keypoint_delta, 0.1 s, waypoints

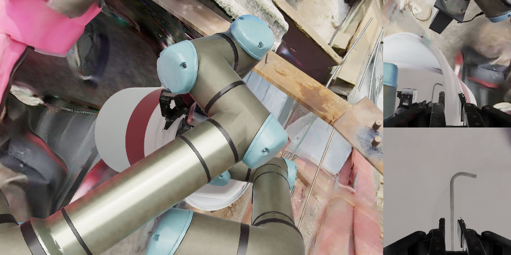R -77 1202 421, -61 79 6, -75 -60 26, 21. L -39 862 349, -45 88 -15, -88 -41 23, 21. Camera 1242, 0 93 37, 100 0 0

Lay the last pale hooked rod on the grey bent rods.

R496504501497497502504503500 L498500500522510494485492503
